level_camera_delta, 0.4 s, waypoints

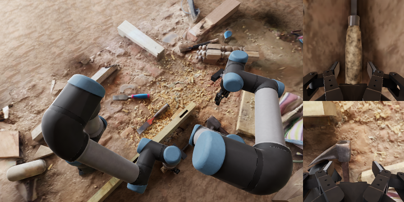R 380 855 471, 2 98 -22, 74 13 66, 75. L 70 1028 144, -1 100 0, 69 1 -72, 55. Camera 1053, -2 88 48, 100 2 0

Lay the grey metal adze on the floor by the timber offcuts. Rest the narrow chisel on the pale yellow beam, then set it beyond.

R500500500500500500501 L496425495500500500501
